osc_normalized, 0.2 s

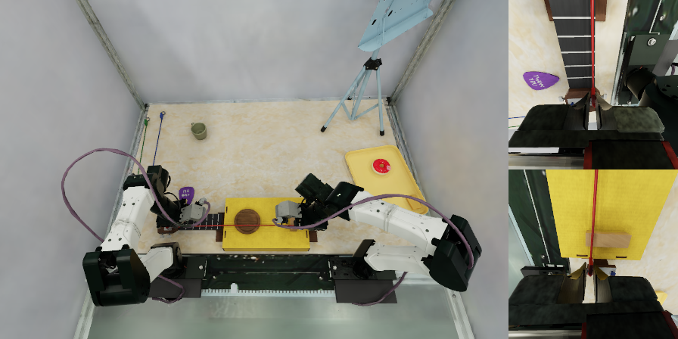R 118 -140 91, -1 36 -93, 100 3 0, 12. L 125 304 91, -9 -29 -95, -100 0 10, 10. Camera -162 0 960, 50 4 -87, 1 -100 -4

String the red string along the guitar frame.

[0.000, -0.003, -0.003, -0.002, 0.004, 0.001, 0.82, 0.000, 0.000, 0.000, -0.003, 0.001, 0.005, 0.80]
